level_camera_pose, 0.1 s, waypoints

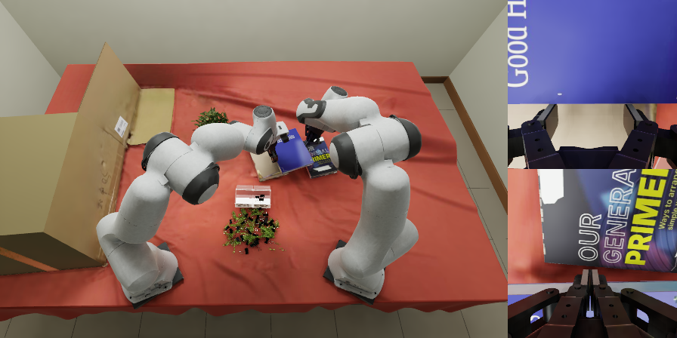R 268 1089 750, -20 98 -7, 33 0 -95, 1. L 89 1092 682, 16 99 4, 35 -2 -94, 60. Camera 1181, 1 88 48, 100 -1 0
R567772437480598493533500405001 L522773420516599504535498406060

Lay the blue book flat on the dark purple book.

R569770435476597491535500406000 L538773424518598507537500407060
